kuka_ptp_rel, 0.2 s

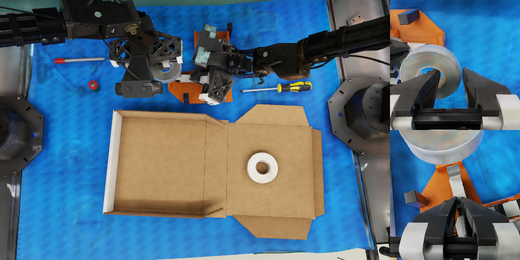R joints -15 13 37 -12 -4 13, 121 -25 38, 18 66 -73, 96 -29 -2, 3. L joints 19 12 11 -2 63 112, 128 70 101, 0 -9 -100, 4 99 -9, 24. Camera -170 -7 771, 20 -1 -98, -6 -100 0

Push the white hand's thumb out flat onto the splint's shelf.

R: PTP_REL {A1 -0.06, A2 0.00, A3 0.01, A4 -0.20, A5 -0.02, A6 0.15}
R: GRIP(3.0)
L: PTP_REL {A1 -0.23, A2 1.08, A3 -0.92, A4 0.02, A5 -0.16, A6 -0.25}
L: GRIP(0.0)
